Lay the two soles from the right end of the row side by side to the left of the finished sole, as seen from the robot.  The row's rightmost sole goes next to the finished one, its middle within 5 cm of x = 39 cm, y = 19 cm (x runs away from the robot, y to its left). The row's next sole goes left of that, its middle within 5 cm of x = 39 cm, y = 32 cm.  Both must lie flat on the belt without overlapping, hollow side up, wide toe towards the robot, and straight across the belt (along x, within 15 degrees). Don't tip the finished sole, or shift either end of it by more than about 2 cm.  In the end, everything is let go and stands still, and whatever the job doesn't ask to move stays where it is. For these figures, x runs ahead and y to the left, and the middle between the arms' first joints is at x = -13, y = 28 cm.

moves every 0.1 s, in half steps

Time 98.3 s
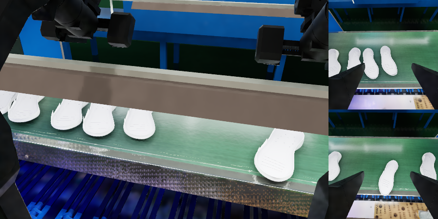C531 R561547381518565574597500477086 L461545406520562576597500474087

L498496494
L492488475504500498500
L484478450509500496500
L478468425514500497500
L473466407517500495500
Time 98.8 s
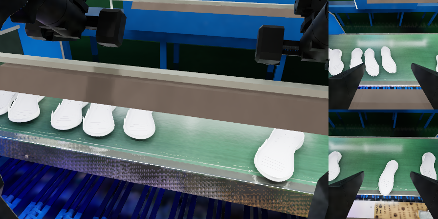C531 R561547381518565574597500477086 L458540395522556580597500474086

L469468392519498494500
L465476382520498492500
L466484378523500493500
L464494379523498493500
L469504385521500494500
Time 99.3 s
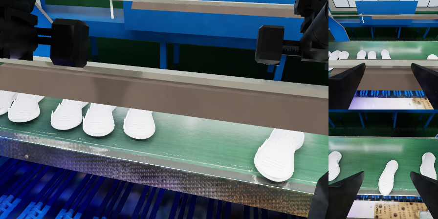C531 R561547381518565574597500477086 L450535365524538589597499475086

L470512395519500494500
L474518409517498495500
L480520430515498494500
L487516447511500495500
L492510469507500497500
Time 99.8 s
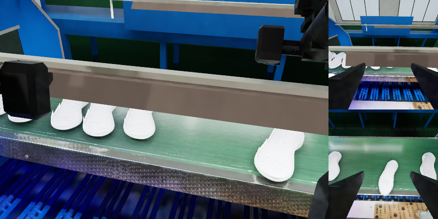C531 R561547380518565574597500477086 L444538345524524594597498475086

L497504488
hold
hold
hold
hold
L499504503
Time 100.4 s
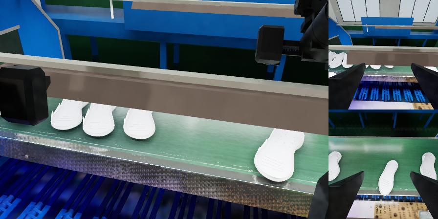C531 R561547380518565574597500476086 L444539344524523594597498476086

L501512508499500503500
L504526516
L506538521496500502500
L507550527
L509562533496502500500
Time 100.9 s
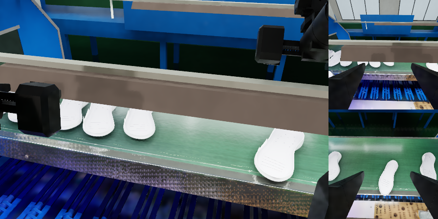C531 R561547380518565574597500476086 L445547349524525594597498475086

L511576539494500500500
L510586541
L510594541496500502500
L512600540494500502500
L510604541494500500500
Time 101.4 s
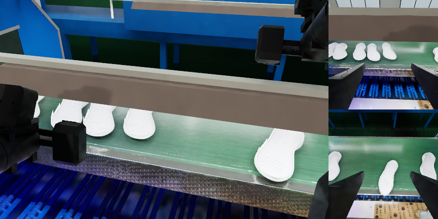C531 R561547380518565574597500476086 L447568358523529593597498476086

L511608539494500500500
L510606535
L508602531496500502500
L507596527496500502500
L505584524496500502500
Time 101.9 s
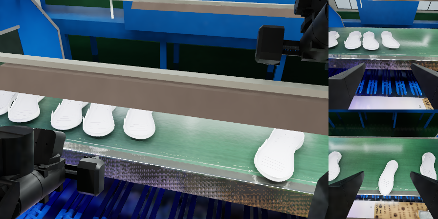C531 R561547380518565574597500476086 L450596367523534591597498476086

L505570517
L503550512498500501500
L503532507
L500512504
hold
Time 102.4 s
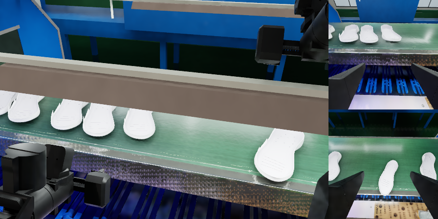C531 R561547380518565574597500476086 L450605370523535591597498476086

hold
hold
hold
L503498501
L506494510
L513488523500504500500
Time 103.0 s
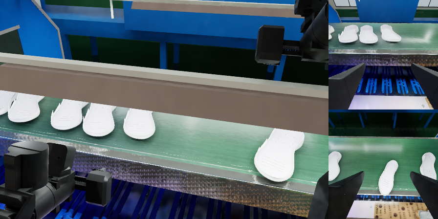C531 R561547380518565574597500476086 L451605370524535591597499475086

L521484535502506499500
L527484545504508498500
L533486554502510499500
L537492558502510499500
L542494561504510498500
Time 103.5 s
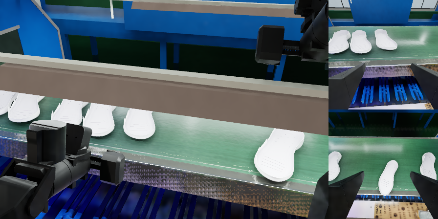C531 R561547380518565574597500476086 L459602383531533589595498468086

L545502562504510498500
L545508562502510499500
L544514555502510499500
L542516550504510498500
L537518543502510499500
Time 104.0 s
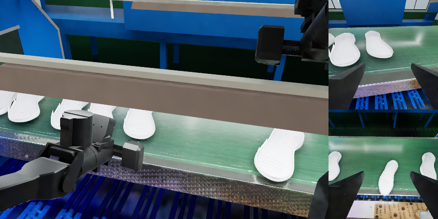C531 R561547380518565574597500476086 L469605396538533587592498461086

L531518535502508499500
L523516525
L514510514
L507504506
hold
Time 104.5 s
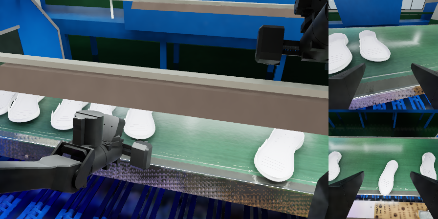C531 R561547380518565574597500476086 L474609402541532585590498457086

hold
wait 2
L503498507498502501500
L515496526491502506500
L529494551482502509500
L539498564477502512500
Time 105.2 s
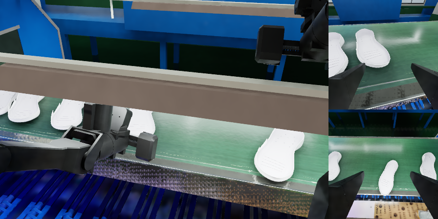C531 R561547380518565574597500476086 L478608409541541582590498456086

L540504568477502512500
L539508558480502510500
L524508538486502508500
L510504515493500505500
hold
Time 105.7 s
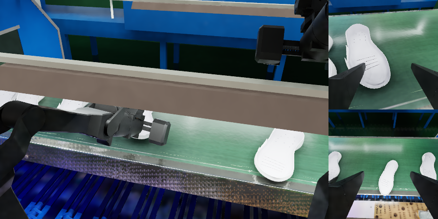C531 R561547380518565574597500476086 L484610419538553576590499456086

hold
hold
hold
L501506502499500498460
L501510502498502501460
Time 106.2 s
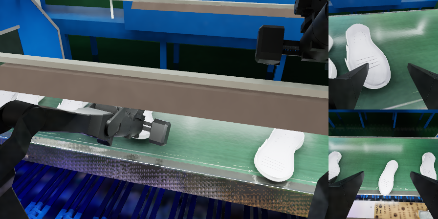C531 R561547380518565574597500476086 L484610419538553576590499456062

L502520506496500502460
L505522507496500502479
L505522507496500502500
L504516505
L502514506496500502500
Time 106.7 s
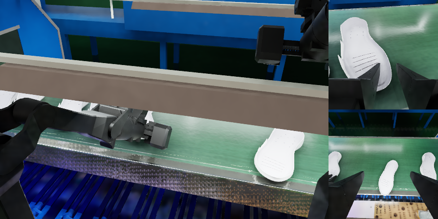C531 R561547380518565574597500476086 L484615420538556574590498455030

L502514506
L502516506
L503514503498502501500
L501508502
hold
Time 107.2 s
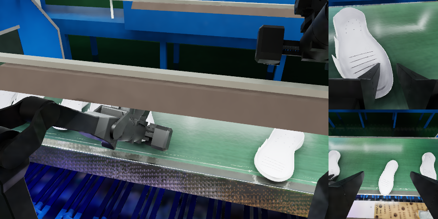C531 R561547380518565574597500476086 L485617421538557573589498455030

L500500500500500500470
L499502498498498501470
L499502498498500501485
L500502500500500500492
L500502500500500500493
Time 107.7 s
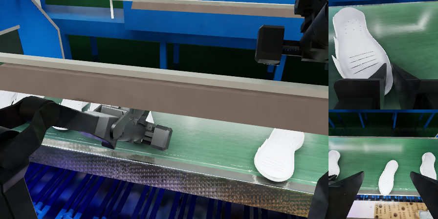C531 R561547380518565574597500476086 L485617421538557573589498455007

L500502500500500500493
L502488495509502511493
L506476489519506520493
L506468489525508524494
L506468489527508524494
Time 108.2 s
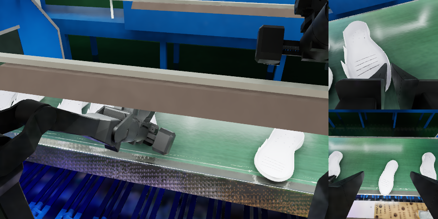C531 R561547380518565574597500476086 L486614419534553577586515452005

L504476494517504515495
L500490500506500504495
L499494503
L501494502
hold
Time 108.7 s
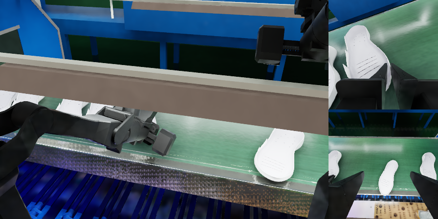C531 R561547380518565574597500476086 L486612419533551580585521452005

L501496502
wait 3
L514498498501502502496
L556496490502508504496
L609492477502514504496
L649494459502520506496
L673494436504522505496
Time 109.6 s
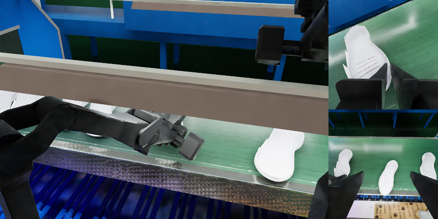C531 R561547380518565574597500476086 L510610413540551576578525443005

L675494416506522504496
L658494406506522504496
L624498413504518505496
L575498441503510503496
L531500476
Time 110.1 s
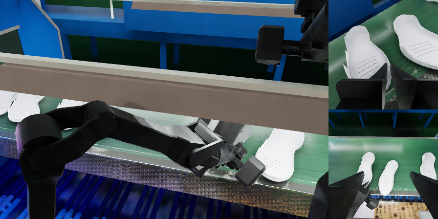C531 R561547380518565574597500476086 L541610394549549572567530433005

L505500496
hold
hold
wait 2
L506510504497500499496
L513520510
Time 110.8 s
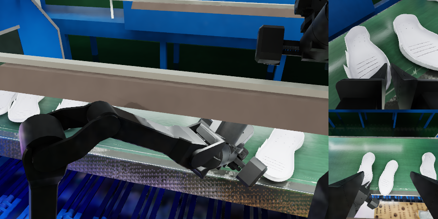C531 R561547380518565574597500476086 L542611395549550572568530433005

L515524511494500500496
L509520505
L503516503496500500496
L502512499
L502504499
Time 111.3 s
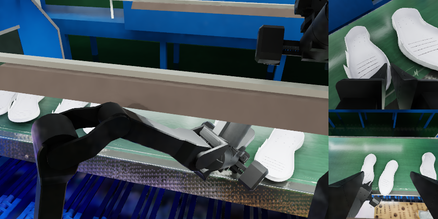C531 R561547380518565574597500476086 L543615396549552570568528432005

L500500500500500500526
L500500500500500500526
L500500500500500500521
hold
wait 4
L496486495497500493500
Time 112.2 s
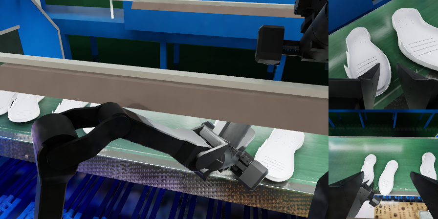C531 R561547380518565574597500476086 L543615396549552570568527432030

L492470490491502484500
L491462489490502480500
L490464487490502480500
L488474487493502477500
L488484486498502473500
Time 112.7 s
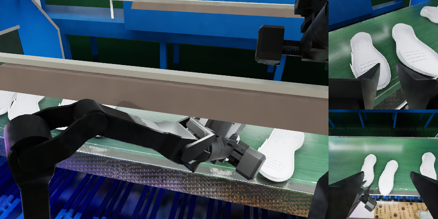C531 R561547380518565574597500476086 L540607393559547566571510430030

L488490486499504472500
L488486486499502470500
L492492490498502484500
L498498496
hold
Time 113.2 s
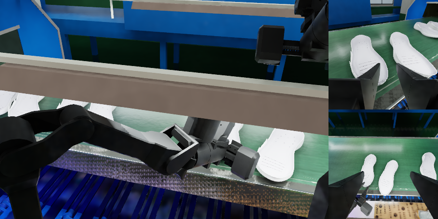C531 R561547380518565574597500476086 L538605391566538565571499430030

hold
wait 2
L492500507
L474502526501496502500
L449508551498492505500
L423508570497488508500
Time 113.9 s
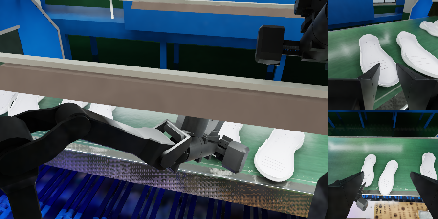C531 R561547380518565574597500476086 L531606398562539568574499433030

L396508583497484508500
L374510588495482509500
L355514585493480509500
L343514575492478507500
L335512563492478507500
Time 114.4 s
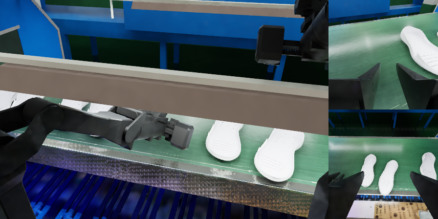C531 R561547380518565574597500476086 L497608418547547575584501446030

L336512547491478506500
L342510532491480504500
L356510517492480501500
L373508506494484500500
L398506498496488500500
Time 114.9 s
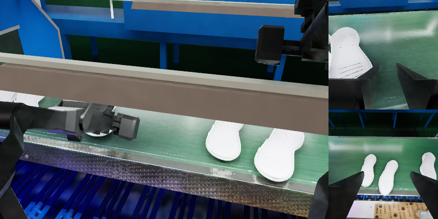C531 R561547380518565574597500476086 L460610424533553578592499461030

L424504494497490499500
L457502494498494501500
L484502498
hold
hold
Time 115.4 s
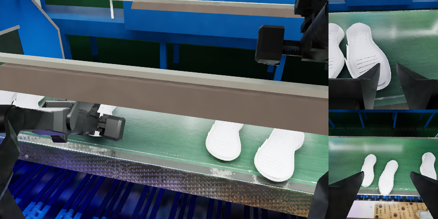C531 R561547380518565574597500476086 L452610423530554579594499465030

hold
hold
L502510506
L504520509496500502500
L504526509
L504522509496500500500
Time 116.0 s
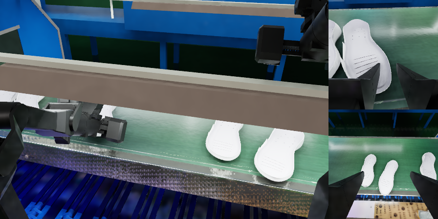C531 R561547380518565574597500476086 L453614425530555578593499465030

L502514506
L503512503498500501500
L504514505496500502500
L502516506
L502512504
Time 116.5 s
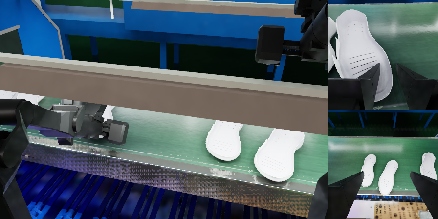C531 R561547380518565574597500476086 L454617426530557576593498465030

L501506502
hold
L500502500498500501470
L500502500500500500470
L498502501500498500485
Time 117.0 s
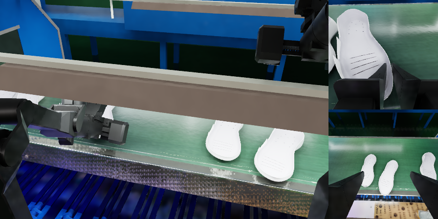C531 R561547380518565574597500476086 L454617426530557577594498465007

L499504498498500501493
L502502499498500501494
L500502500500500500494
L504490494509504511494
L506476489518506523494
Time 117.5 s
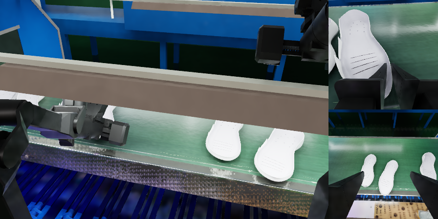C531 R561547380518565574597500476086 L454617425528556578593503464006

L507470486522508528494
L506466489524508527494
L504478494515504516495
L500490500505500507495
L498496501
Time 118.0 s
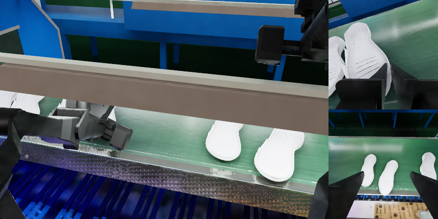C531 R561547380518565574597500476086 L456612424524551583590521461005

L501494502
L499494503
L499494503
hold
hold
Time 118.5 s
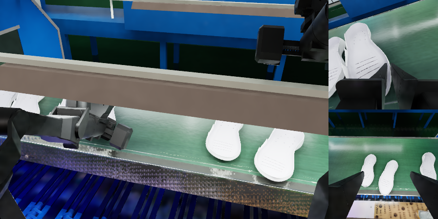C531 R561547380518565574597500476086 L455612424524551583590521461005

hold
L513500499500502500496
L547500498500508500496
L593500495498514501496
L632498485498518501496
L658498470498520501496
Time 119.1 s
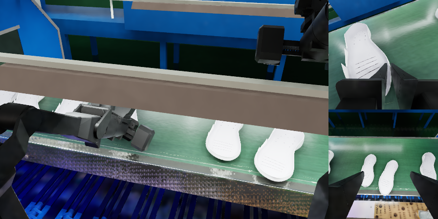C531 R561547380518565574597500476086 L476611422532551580585522452005

L668500456500522500496
L662498443500522500496
L642498436500520500496
L611496440500514500496
L568498460500508500496
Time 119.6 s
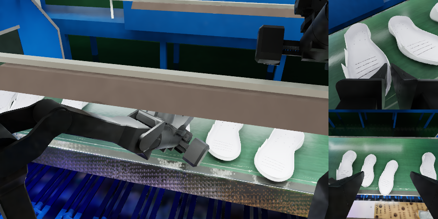C531 R561547380518565574597500476086 L511611408544551573575523438005

L526500485
hold
hold
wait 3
L506512500499502503496
L510522503496502506496
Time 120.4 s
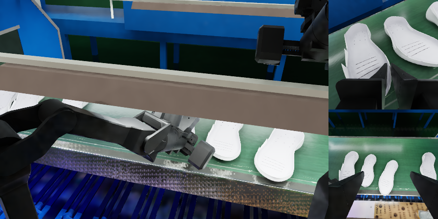C531 R561547380518565574597500476086 L513612408544552573575523438005

L512520502495502504496
L505516502497500503496
L504514498497500503496
L502508499
hold
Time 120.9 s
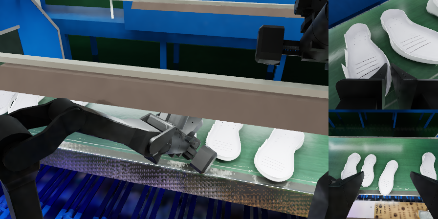C531 R561547380518565574597500476086 L514616408543556571573524437005

L500500500500500500526
L500500500500500500526
L500500500500500500521
hold
hold
